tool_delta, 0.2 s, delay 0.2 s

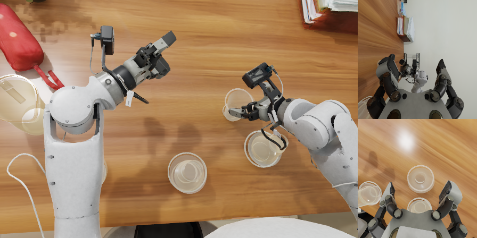R 329 732 298, -35 79 50, 82 0 57, 120. L 83 574 344, 75 0 66, 0 -100 -1, 96. Camera 864, 18 94 30, 98 -18 0

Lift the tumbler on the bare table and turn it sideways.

R504509503498501502500 L500500500500500500499
